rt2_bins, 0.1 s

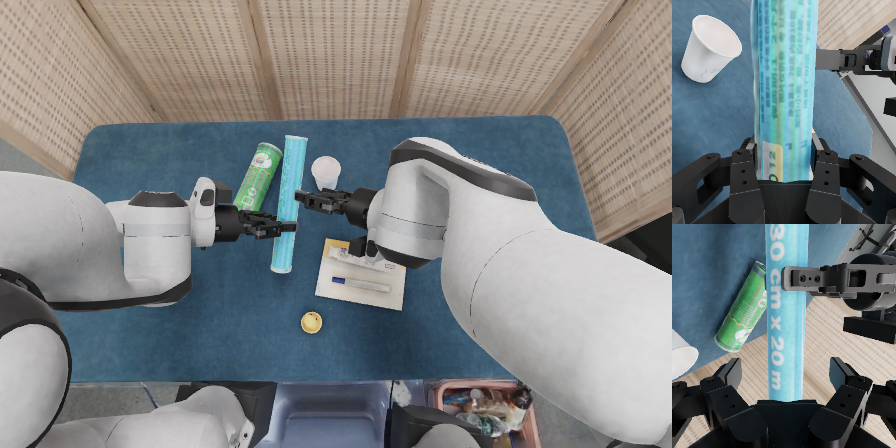R 465 98 214, 31 86 -41, -49 51 71, 78. L 419 155 147, 31 -82 -48, -48 -57 67, 40. Camera 158 1 878, 35 6 -93, 15 -99 -1

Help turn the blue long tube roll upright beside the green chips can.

0 130 134 126 128 128 128 21 128 128 128 128 128 128 253
